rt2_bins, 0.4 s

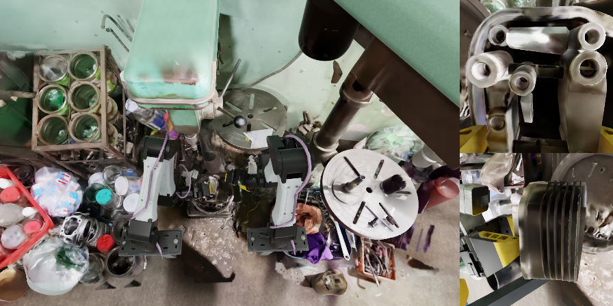R 241 -83 305, 19 72 -66, -5 -67 -74, 94. L 233 42 219, 19 -85 -50, -8 -52 85, 64. Camera -124 -40 1289, 46 -2 -89, -3 -100 1

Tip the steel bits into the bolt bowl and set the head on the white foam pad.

0 128 128 128 128 128 128 0 128 128 128 129 128 128 192
